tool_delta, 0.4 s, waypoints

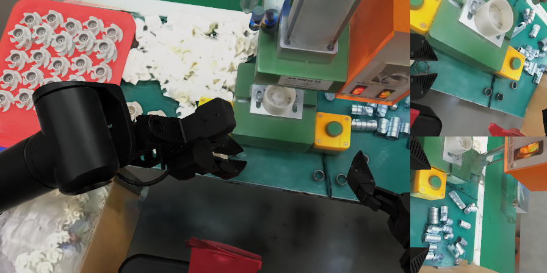R 307 632 174, 2 56 83, 100 2 -3, 108. L 58 715 184, 58 80 13, 23 -1 -97, 20. Camera 770, 0 95 30, 100 0 0

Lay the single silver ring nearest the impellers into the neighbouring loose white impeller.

L480481478513501483480
